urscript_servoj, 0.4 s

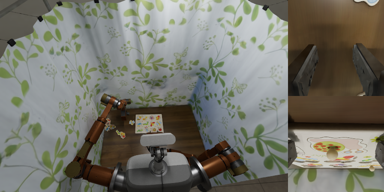R joints -65 106 -153 98 -49 -95 72, 404 -48 24, 71 -2 -71, 4 100 0, 66. L joints 148 -97 -77 -61 149 39 90, 573 248 69, 1 1 -100, -100 -4 -1, 28. Camera -125 61 1298, 62 -2 -78, -6 -100 -2
servoj([-1.1424, 1.8493, -2.6694, 1.7113, -0.8631, -1.6564, 1.2551]) # right
rq_move(55) # right
servoj([2.5769, -1.6878, -1.3518, -1.0651, 2.6086, 0.6857, 1.5764]) # left
rq_move(171) # left

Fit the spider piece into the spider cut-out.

rq_move(59) # right
servoj([2.6554, -1.6344, -1.1698, -1.1941, 2.6991, 0.5803, 1.5907]) # left
rq_move(174) # left
